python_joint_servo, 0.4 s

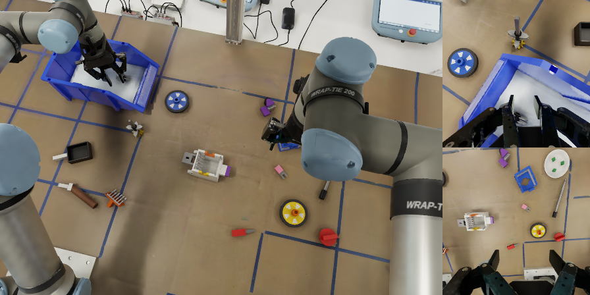R joints 89 -87 88 -84 -89 3, 483 -238 325, -14 1 -99, -7 -100 0, 87. L joints -79 -130 -70 -86 84 -199, 686 342 103, -24 -17 -95, -52 86 -2, 38. Camera 256 -122 972, 30 7 -95, 22 -98 0
right.servo_j([1.559, -1.512, 1.540, -1.472, -1.555, 0.060])
right.gripper.move(0.087)
left.servo_j([-1.375, -2.263, -1.216, -1.503, 1.459, -3.465])
left.gripper.move(0.038)

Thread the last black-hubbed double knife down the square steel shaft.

left.servo_j([-1.226, -2.251, -1.259, -1.414, 1.212, -4.027])
